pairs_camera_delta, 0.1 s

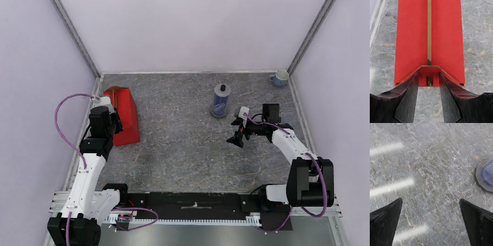R 205 39 942, -84 -3 55, 33 -82 47, 86. L -300 -7 899, -16 -47 87, 98 -20 7, 28. Camera 970, -4 -50 -87

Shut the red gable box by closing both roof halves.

R: position x=+0 y=+0 z=+0 grip=+1 | L: position x=-1 y=-1 z=+2 rotation rx=-0.1 ry=-0.2 rz=+0.6 grip=+1
